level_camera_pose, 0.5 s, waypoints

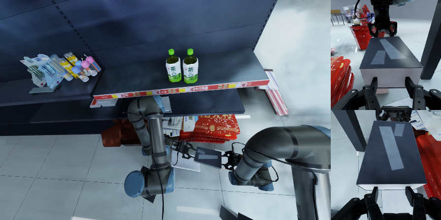R 254 1088 147, -61 78 14, 23 0 97, 61. L 46 1096 207, 87 36 -33, -36 1 -93, 61. Camera 1493, -16 84 52, 98 19 0
R563772287439578514523500597061 L511774302587536467464501407061

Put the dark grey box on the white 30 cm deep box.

R557777288438578514521500598060 L505779301588535468465501406060
